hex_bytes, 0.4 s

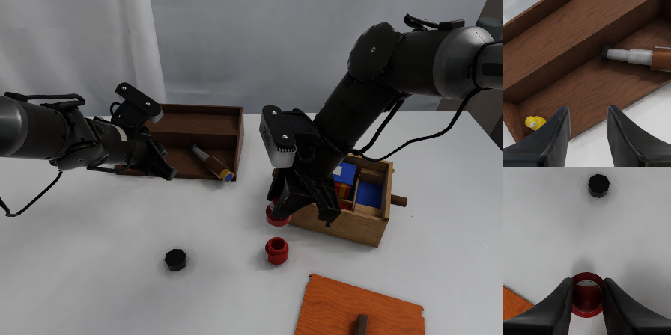R 34 356 316, -48 87 -10, -19 1 98, 22. L -183 396 482, 18 68 71, 82 30 -49, 29. Camera 485, -1 67 74, 100 1 0

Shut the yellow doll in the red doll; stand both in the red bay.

800800800800800800FFF6F94EE83991F47649BB53
